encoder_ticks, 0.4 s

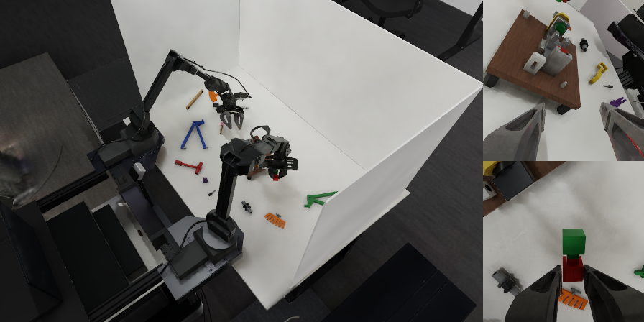R joints 14 12 28 -2 50 -34, 334 -206 109, -2 0 -100, 77 -64 -1, 19. L joints 1 45 6 -62 89 108, 371 121 95, -34 -89 -32, -82 11 56, 55. Camera -222 -696 1231, 36 46 -81, 79 -61 0
2207,2183,2368,2029,2622,1662,19,2057,2557,2119,1347,3056,3278,55

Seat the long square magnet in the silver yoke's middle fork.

2308,2197,2259,2047,2712,1609,0,2057,2557,2119,1347,3056,3278,55
